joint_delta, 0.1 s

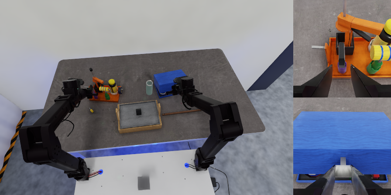R joints 7 94 51 6 -2 -2, 449 -243 104, 78 13 -62, 17 -99 0, 22. L joints 3 89 58 -11 8 8, 435 296 139, 73 -11 -67, -16 -99 0, 26. Camera -127 -16 881, 55 -4 -83, -8 -100 -1

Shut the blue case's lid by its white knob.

R497502464532497499478 L500500500500500500501
